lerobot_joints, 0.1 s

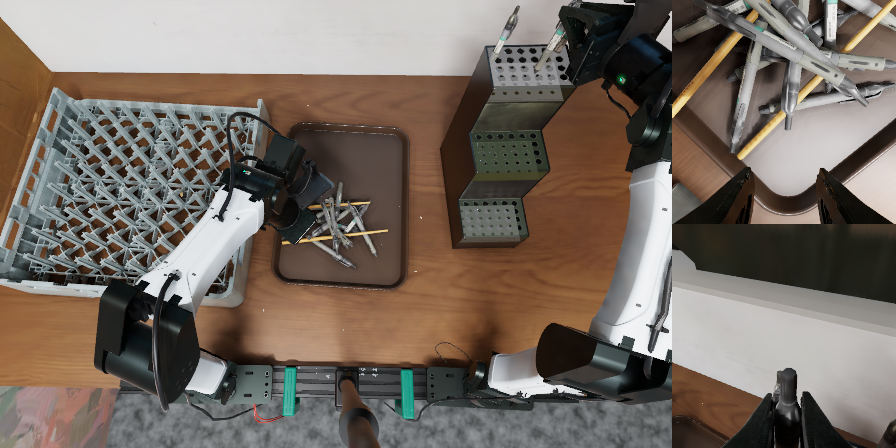R joints -15 94 111 -32 -39 -8, 465 -276 486, 89 40 -21, 41 -91 -1, 11. L joints -23 94 70 -55 10 20, 298 99 132, 11 -23 -97, -68 -72 9, 29. Camera 24 19 906, 34 1 -94, 2 -100 -1
{"right_j1.pos": -15.0, "right_j2.pos": 94.2, "right_j3.pos": 111.2, "right_j4.pos": -31.8, "right_j5.pos": -39.3, "right_j6.pos": -8.4, "right_grip.pos": 12, "left_j1.pos": -22.6, "left_j2.pos": 93.6, "left_j3.pos": 69.8, "left_j4.pos": -55.0, "left_j5.pos": 10.4, "left_j6.pos": 19.7, "left_grip.pos": 31}

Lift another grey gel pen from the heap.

{"right_j1.pos": -12.4, "right_j2.pos": 103.6, "right_j3.pos": 117.4, "right_j4.pos": -28.1, "right_j5.pos": -40.3, "right_j6.pos": -8.2, "right_grip.pos": 0, "left_j1.pos": -25.2, "left_j2.pos": 100.6, "left_j3.pos": 77.8, "left_j4.pos": -59.1, "left_j5.pos": 7.2, "left_j6.pos": 2.3, "left_grip.pos": 32}
